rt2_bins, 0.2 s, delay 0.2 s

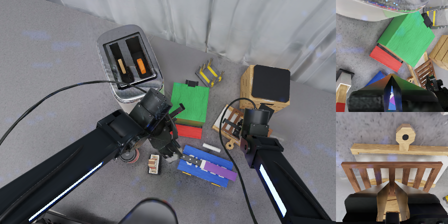R 448 -219 52, 40 -17 -90, 30 95 -4, 10. L 374 39 161, 31 -32 -90, 64 -63 44, 0. Camera 245 5 797, 25 7 -97, 27 -96 0

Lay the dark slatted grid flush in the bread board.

0 129 132 125 127 128 128 255 128 128 128 128 128 128 255
